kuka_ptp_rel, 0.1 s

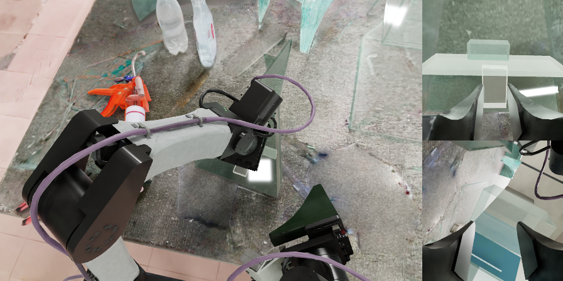R joints 79 40 21 -22 51 -72, 185 -85 168, 86 32 -40, 27 39 88, 55. L joints -31 102 58 -24 -8 -18, 310 60 21, 40 -7 -92, -19 -98 0, 29. Camera 0 3 709, 44 18 -88, 20 -97 -10

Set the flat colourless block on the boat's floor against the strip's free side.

R: GRIP(55.7)
L: GRIP(16.2)
